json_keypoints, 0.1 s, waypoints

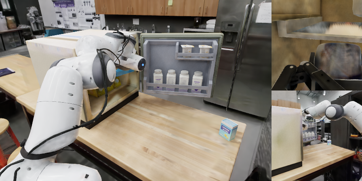R 810 396 323, 40 92 -2, -92 40 2, 75. Camera -130 -322 622, 78 44 -44, 47 -88 -4
{"arm": {"points": [761.6, 285.7, 324.8, 853.2, 376.6, 322.1, 766.2, 414.7, 323.9]}}

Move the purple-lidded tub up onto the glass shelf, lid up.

{"arm": {"points": [765.8, 290.1, 318.4, 838.3, 389.5, 313.0, 787.4, 411.2, 313.2]}}
